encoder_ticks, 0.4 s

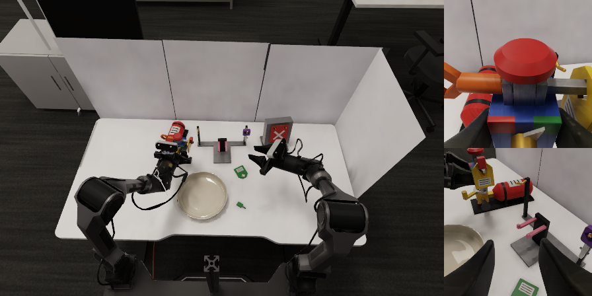R joints -1 92 -48 -86 -56 53, 368 -139 226, 48 81 -33, 86 -51 -1, 36. L joints -32 100 -40 -31 -40 19, 425 156 156, 92 -14 -36, -15 -99 1, 48. Camera -153 -35 1028, 55 2 -83, 5 -100 1
2034,3099,1497,1064,1405,2652,36,1686,3181,1589,1699,1594,2260,48

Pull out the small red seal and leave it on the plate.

2034,3099,1497,1064,1405,2652,36,1534,3259,1503,1439,1533,2399,37
